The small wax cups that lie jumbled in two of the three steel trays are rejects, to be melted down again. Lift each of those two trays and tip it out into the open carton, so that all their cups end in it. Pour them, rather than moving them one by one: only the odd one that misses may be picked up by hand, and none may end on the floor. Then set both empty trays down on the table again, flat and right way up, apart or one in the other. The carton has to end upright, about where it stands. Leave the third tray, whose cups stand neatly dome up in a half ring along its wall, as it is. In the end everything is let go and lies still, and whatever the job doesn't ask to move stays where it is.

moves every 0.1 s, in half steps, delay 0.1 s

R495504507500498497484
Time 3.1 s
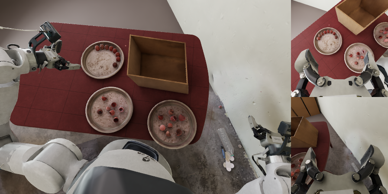C572 R617649283518527595598502481126e581698187 L428643344560561552566499425126e366650252

R492508512502496493484
R480522526503492485473e496500460
R472534538503490478482e494500454
R462550543499484473474
R456552548500480472482
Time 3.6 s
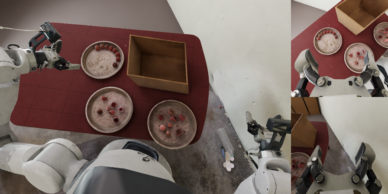C572 R613653288516522596598489486093e580699182 L428643344560561552566499425126e366650252

R472538530499488483489
R471540528499486483482
R466542535502480473484
R462556538499476473474
R462556536499476473482
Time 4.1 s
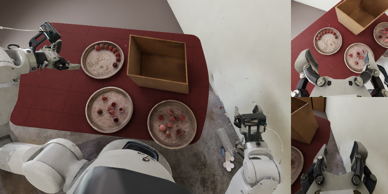C572 R605662297505518598594466501061e577700178 L428643344560561552566499425126e366650252

R464554531496474473474
R464554529496474473483
R470548524497474474490
R468548521496472475500e548466483
R472546517496472475500e562454479
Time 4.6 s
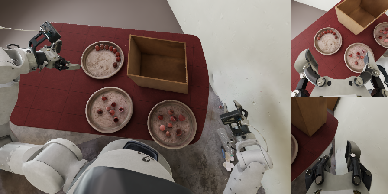C572 R596673304489519597582446520032e579699177 L428643344560561552566499425126e366650252

R473548514494472474500
R473546511494470474500
R473540508496470475500e557446498
R478538505496470475500e562436497
R480542501494470474500
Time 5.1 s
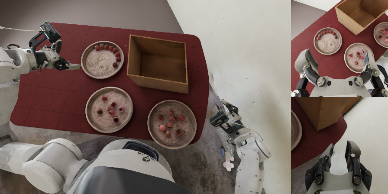C572 R588684307467527590557429542032e593687175 L428643344560561552566499425126e366650252

R480538498495470478500
R481534495495468478500e538452516
R484532490497468477500e540448514
R486530486497470477500
R483528482498468478500
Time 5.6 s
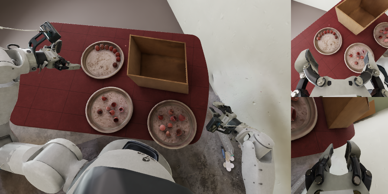C572 R583693305450538578527422556032e603675178 L428643344560561552566499425126e366650252

R485524481498468478500
R488524479498468478500
R488522476499468480500
R489520473499468480500e516468513
R488520469499468480500e514470512
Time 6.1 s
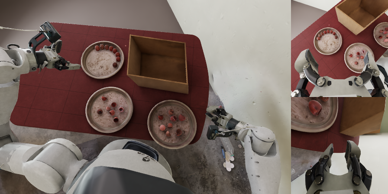C572 R578699299438550560494420560032e606670182 L428643344560561552566499425126e366650252

R490520465500468477500
R488518463501468479500
R490516462502468480500
R489516460502466480500
R489516460502466480500
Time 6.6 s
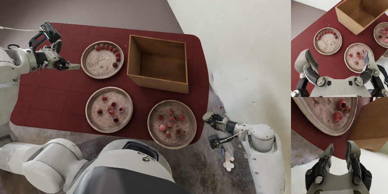C572 R576704290433560543466423554032e609665184 L428643344560561552566499425126e366650252

R487516462502468480500
R491510476501480489500
R491508479503482490500
R491510476504478486500
R490510477503478488500
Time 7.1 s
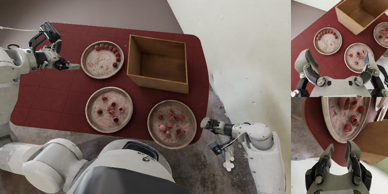C572 R574708281434570528442429541032e610662185 L428643344560561552566499425126e366650252

R490510485504482489500
R491510489504482489500e505484506
R488508489503484490500e506480508
R493506491503486490500
R495506494502490493500
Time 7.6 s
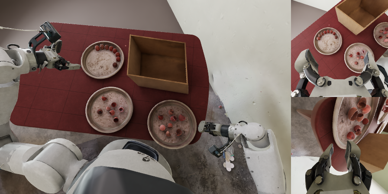C572 R572710278438575520430435529032e611660186 L428643344560561552566499425126e366650252

R493506495502488493500
R492508496504486492500
R492506499502488493500
R494504499e505484506
Re504484502
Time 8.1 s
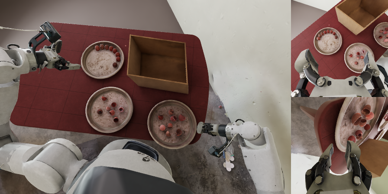C572 R571712277441579516424438521032e611660188 L428643344560561552566499425126e366650252

hold
hold
hold
R494510499
R487524500501502502500
R482534499
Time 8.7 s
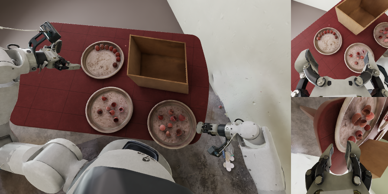C572 R570713277441579516424439521032e611658188 L428643344560561552566499425126e366650252

R478534497
R478528502
R484518500e503492508
R487516500e503490508
R488516502
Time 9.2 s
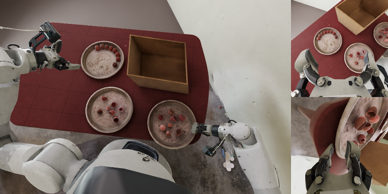C572 R566720277440578517424438521032e611660189 L428643344560561552566499425126e366650252

R485516504
R487516503
R492516499
R493518495
R497514492496500498496
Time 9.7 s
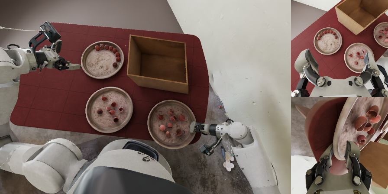C572 R564721279440578517424438520031e611660190 L428643344560561552566499425126e366650252

R497518492496500498495
R497516492497500500487
R499514493497500500490e504490502
R499512493497500500477e504488502
R501508494499500498482
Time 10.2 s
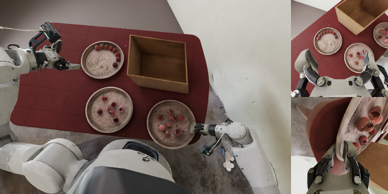C572 R564722279440579517424438521016e611659190 L428643344560561552566499425126e366650252

R501508494500500500484
R501508494499498498484
R501508494497500500485
R501508494
R500500500500500500490
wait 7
R498498501502500509490
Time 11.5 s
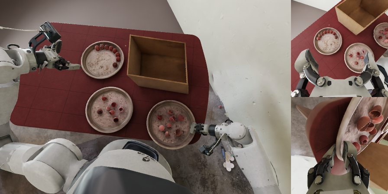C572 R564722278441579517424438520016e611658190 L428643344560561552566499425126e366650252

R497496500505500519490
R498490501507502525490
R500482503507502525490
R499470506505502519490
R501462504504500515490
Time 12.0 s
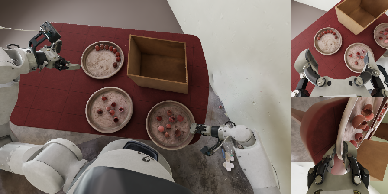C572 R563720278428567520436426517015e611659189 L428643344560561552566499425126e366650252

R501448504503500508490
R501438504
R498438504
R497446505
R498460504
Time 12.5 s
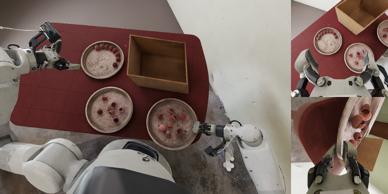C572 R563709278426564521439423517015e612657187 L428643344560561552566499425126e366650252

R498470504
R497482502
R497488502
R497490502
R497490502
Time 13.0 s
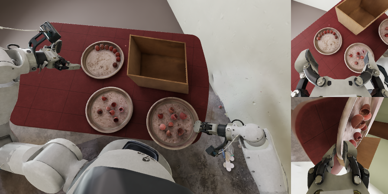C572 R563706278426564521439423517015e612656187 L428643344560561552566499425126e366650252

R497490502
R498494501
hold
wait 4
R494490499
R487482500
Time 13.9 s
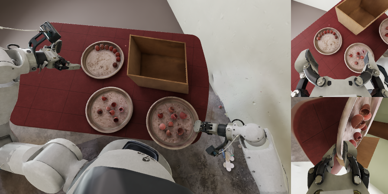C572 R563704279425563521439422516015e612656187 L428643344560561552566499425126e366650252

R476468499
R469460499501502502490
R457446501
R450438501500504500490
R440426505500506500490
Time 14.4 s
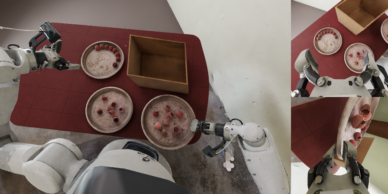C572 R555695278425562522440422518015e612654187 L428643344560561552566499425126e366650252

R434422507501508502490
R429418513503508500490
R427420517502510499490
R426424529504514499490
R427430537504516499490
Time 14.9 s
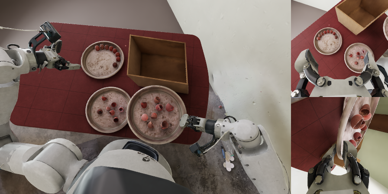C572 R538676282427562529443422525015e613652192 L428643344560561552566499425126e366650252

R438446544502514499490
R446460548503514500490
R456470548503514500490e489486557
R460480552502514499490e489474557
R462488561500514497490
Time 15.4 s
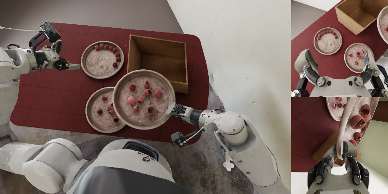C572 R524664292431562539447421532015e610652208 L428643344560561552566499425126e366650252

R465492556500514500490
R465492556494514505490e483470552
R466494563488516507490e478470559
R479496547494510505490
R486498537492508506490
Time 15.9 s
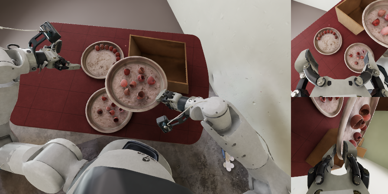C572 R514662306434562543454422542015e605646222 L428643344560561552566499425126e366650252

R483496537487510513490e487478528
R483494537484510515490e487472526
R492494532484510512490
R497494525484510515490
R499492521482508517490e498478507
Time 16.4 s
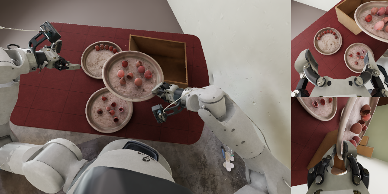C572 R510660312430559540467423555015e602642228 L428643344560561552566499425126e366650252

R503494520484508518490e500470503
R509494521486506514490
R509498521484504515490
R509498524484504518490
R510500525484506518490e495478507
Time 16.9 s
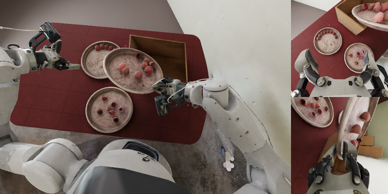C572 R510658316422553534480429567015e601639230 L428643344560561552566499425126e366650252

R510500525484506518490e495470507
R512500528484506515490
R512502528482506517490
R513500526484508518490
R512500524482508519490e493484508
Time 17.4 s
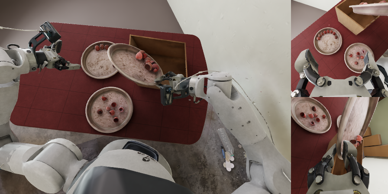C572 R511657321416545530494438578015e599637232 L428643344560561552566499425126e366650252

R513500526481508521490e493480508
R515498529482508519490
R518498529482510522490
R517498525482510525490
R519500523480512526490e497500502
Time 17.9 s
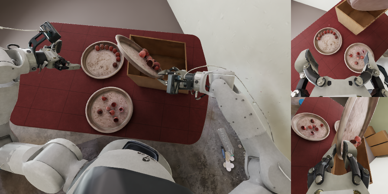C572 R513655326410532529511452587015e598636234 L428643344560561552566499425126e366650252

R519498523478512527490e497498502
R522498524480512526490
R523498523481512528490
R524502517481514528490
R527502514481514528490
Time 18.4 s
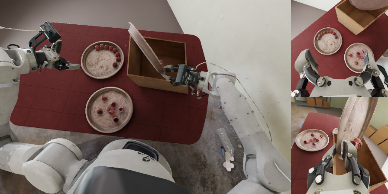C572 R517652331407515533527472592015e598638234 L428643344560561552566499425126e366650252

R526502510483512527490
R521504507484512525490
R515504506488510517490
R511506501491506515490e507500492
R511504501492506516490e507500492
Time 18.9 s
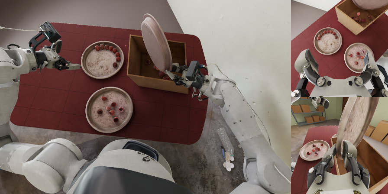C572 R523651333409498542542494591015e600642231 L428643344560561552566499425126e366650252

R514504502490508516490
R508504501493506511490
R507506499497504505490
R509504498496504508490
R507502499498504507490
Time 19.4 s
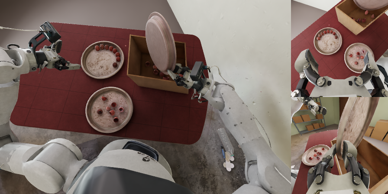C572 R525650334412490547546503588015e601643229 L428643344560561552566499425126e366650252

R503504500
hold
hold
hold
hold
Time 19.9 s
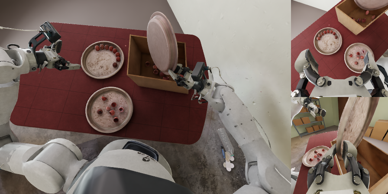C572 R526650333413489548547505588015e602643228 L428643344560561552566499425126e366650252

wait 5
R499496496502500496490
R497492492502498493490
R493484482506498482490
R492478473510496474490
R490470462515494470490
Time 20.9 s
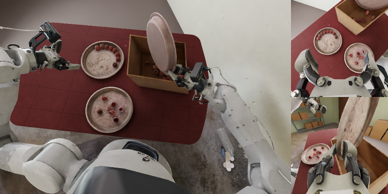C572 R525649331412495547547498588015e603641227 L428643344560561552566499425126e366650252

R488470456515492468490
R487476449517490466490
R488478446517488466490
R487484442518486468490
R488486440519486469490
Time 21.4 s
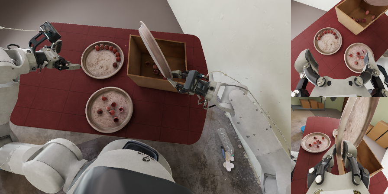C572 R522644320410515540535474590015e606632220 L428643344560561552566499425126e366650252

R490490439518484471490
R493492439519484469490
R494498441520484471490
R495502440520482474490
R499506442521480475490
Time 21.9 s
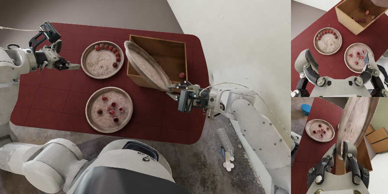C572 R520645305411534531513452587015e609627213 L428643344560561552566499425126e366650252

R504508443521480475490
R509514447523480477490
R510518448524480478490
R515526452522480480490e507492467
R518532455522480480490e507486467
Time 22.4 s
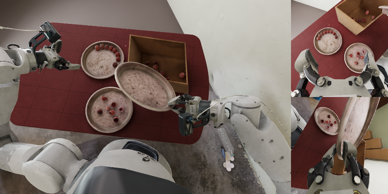C572 R523649291415547523485436575015e611628206 L428643344560561552566499425126e366650252

R527540463524480478490
R531544465523480481490
R535550470524480486490
R537554473526480484490
R539560479523480487490e505504471
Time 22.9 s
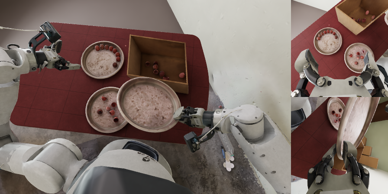C572 R531661282420557520460426554015e613629199 L428643344560561552566499425126e366650252

R540558483521482488490e503504475
R534544491514488492490
R532542495513490494490
R537552498515488493490
R543558499513490494490
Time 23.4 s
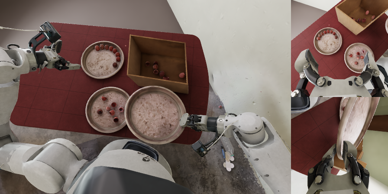C572 R540673279423561518446423533015e614631193 L428643344560561552566499425126e366650252

R541556500512492496490
R544560503510492497490
R545560505510492497490
R546562507509494498490
R545562508506494498490
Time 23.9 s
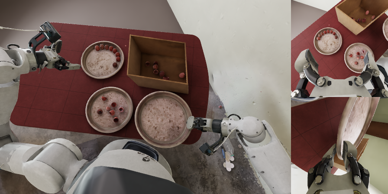C572 R550688280424563518440422519015e614635192 L428643344560561552566499425126e366650252

R545564508506494498490
R525540506e501520507
R526540507
R533548512503498500490
R542562515504496499490
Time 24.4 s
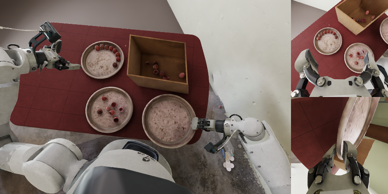C572 R559700281424563517438422513015e614639195 L428643344560561552566499425126e366650252

R526540507
R523540507
R523544510
R526550510
R522538508
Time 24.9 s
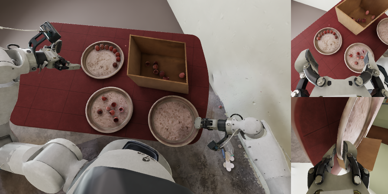C572 R566711284424563517438422511015e613642199 L428643344560561552566499425126e366650252

R516530508
R511526504500498500490
R507522502
R505518503
R504516502
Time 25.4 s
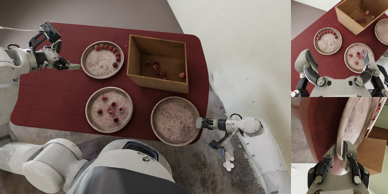C572 R570718285424563516438422510015e612645203 L428643344560561552566499425126e366650252

R502514503
R502514503
R502512503
R504512502
R502508503
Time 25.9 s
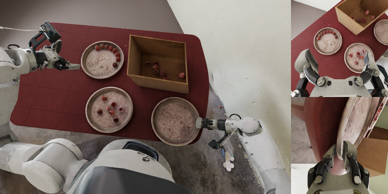C572 R570721285424563516438422510015e612646205 L428643344560561552566499425126e366650252

R502504503
R501504502
hold
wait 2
R503500500500502500514
R504498499500502500507
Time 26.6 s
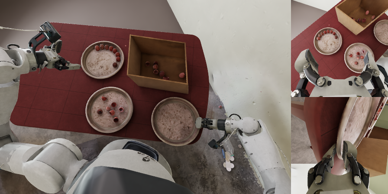C572 R571721286424563516438422510015e612646205 L428643344560561552566499425126e366650252

R510488497500500500513
R516482498500500500507
R529466495500500500507
R541452493
R545440495
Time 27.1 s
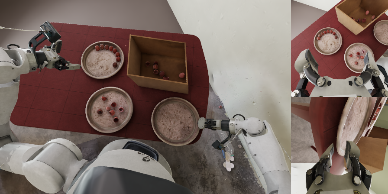C572 R575717284424563515438422510030e612645203 L428643344560561552566499425126e366650252

R542432498
R524454501
R508480504
R500498500
hold
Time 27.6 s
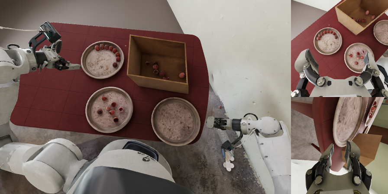C572 R581708283424563516438422510030e613642200 L428643344560561552566499425126e366650252

R490494503
R480490503
R455484511497500500500
R436480516
R449484510
R449488507499498498500
